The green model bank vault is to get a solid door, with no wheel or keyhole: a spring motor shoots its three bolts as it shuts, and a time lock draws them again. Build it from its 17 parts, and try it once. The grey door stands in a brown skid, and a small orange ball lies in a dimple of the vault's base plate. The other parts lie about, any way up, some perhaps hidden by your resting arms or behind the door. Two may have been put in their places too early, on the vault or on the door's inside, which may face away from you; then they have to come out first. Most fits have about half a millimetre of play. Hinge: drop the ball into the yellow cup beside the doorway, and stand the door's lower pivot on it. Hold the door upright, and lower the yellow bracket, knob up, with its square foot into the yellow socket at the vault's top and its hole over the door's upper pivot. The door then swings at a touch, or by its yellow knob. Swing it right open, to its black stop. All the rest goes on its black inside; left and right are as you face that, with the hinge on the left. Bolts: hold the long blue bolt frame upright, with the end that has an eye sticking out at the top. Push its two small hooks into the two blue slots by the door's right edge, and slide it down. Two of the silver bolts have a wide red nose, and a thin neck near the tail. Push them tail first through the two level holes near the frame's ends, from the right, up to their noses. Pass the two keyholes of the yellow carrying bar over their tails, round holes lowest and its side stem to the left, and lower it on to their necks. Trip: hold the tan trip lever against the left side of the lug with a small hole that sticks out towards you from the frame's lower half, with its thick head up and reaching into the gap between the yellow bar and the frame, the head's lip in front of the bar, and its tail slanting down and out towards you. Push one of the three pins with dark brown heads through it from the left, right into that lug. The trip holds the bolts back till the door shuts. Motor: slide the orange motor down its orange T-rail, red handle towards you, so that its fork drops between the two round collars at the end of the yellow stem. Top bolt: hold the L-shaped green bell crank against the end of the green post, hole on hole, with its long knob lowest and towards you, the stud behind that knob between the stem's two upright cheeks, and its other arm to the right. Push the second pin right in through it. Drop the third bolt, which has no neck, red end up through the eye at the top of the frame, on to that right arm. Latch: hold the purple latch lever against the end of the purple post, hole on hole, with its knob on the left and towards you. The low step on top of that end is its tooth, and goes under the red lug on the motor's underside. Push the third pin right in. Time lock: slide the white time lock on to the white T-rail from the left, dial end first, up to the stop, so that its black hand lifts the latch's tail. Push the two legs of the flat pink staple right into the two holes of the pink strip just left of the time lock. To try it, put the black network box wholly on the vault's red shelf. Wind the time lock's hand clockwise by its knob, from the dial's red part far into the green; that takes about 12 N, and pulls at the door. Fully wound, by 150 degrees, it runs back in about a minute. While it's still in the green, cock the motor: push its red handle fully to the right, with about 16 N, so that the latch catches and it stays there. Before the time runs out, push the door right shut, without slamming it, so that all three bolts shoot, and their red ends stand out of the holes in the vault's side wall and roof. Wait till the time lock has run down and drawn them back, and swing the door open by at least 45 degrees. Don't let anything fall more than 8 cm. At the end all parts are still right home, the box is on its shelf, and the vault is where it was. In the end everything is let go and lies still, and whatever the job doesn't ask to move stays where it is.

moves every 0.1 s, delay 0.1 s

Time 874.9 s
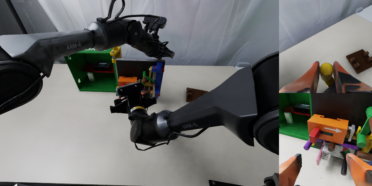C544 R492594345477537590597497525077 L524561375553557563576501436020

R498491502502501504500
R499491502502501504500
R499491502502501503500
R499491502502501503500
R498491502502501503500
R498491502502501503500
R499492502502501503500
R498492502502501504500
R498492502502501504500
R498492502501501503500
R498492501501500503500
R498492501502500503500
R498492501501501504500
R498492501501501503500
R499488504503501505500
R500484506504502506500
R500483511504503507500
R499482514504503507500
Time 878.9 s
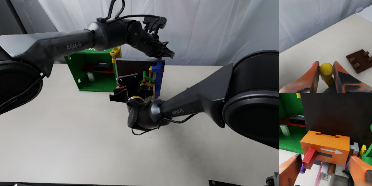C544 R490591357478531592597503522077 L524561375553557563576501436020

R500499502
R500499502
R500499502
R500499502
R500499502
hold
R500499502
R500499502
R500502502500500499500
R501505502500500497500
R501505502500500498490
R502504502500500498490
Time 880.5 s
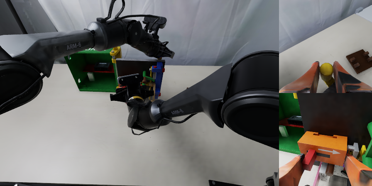C544 R491591357479530593598503521064 L524561375553557563576501436020

R506505502499499498481
R505504502499498498484
R505504502499498498479
R505505502499498498483
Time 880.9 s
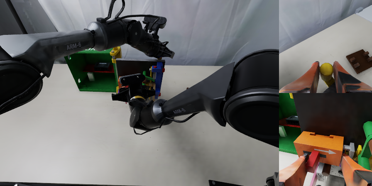C544 R492591358480530593598503520051 L524561375553557563576501436020

R504504502499498498479
R503504502499498498481
R503504502499499498473
R503504502499499498473
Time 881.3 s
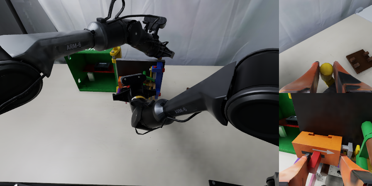C544 R493591358479530593598503521048 L524561375553557563576501436020

R503504502499499498473
R503504502
R503504502
R503504502
R503504502
R503504502
R503504502
R503504502
R503504502
R503504502
R503504502
R503504502
R503504502
R503504502
R503504502
R503504502
R503504502
R503504502
R502505502498499497514
R502506503498499497500
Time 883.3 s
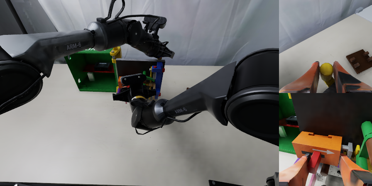C544 R493591358479530593598504521049 L524561375553557563576501436020

R500506501498498497508
R500505499
R499504499499500498506
R498504498499500498507
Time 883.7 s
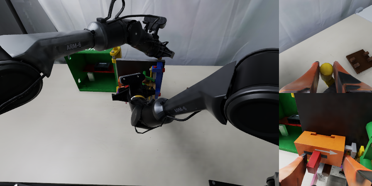C544 R491591358477531592597503523061 L524561375553557563576501436020

R497504498499500498513
R497504498499500498509
R500503495499501498505
R503502492
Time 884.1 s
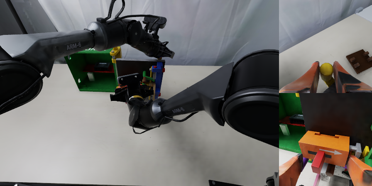C544 R490591358477532592597502523073 L524561375553557563576501436020

R504500485
R506498481
R506496481
R505493482
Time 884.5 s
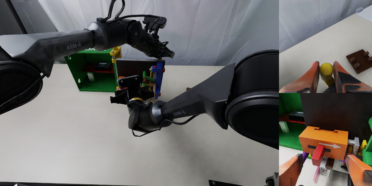C544 R491592355479534592598502522073 L524561375553557563576501436020

R504493484
R504493485
R503494486
R503494486
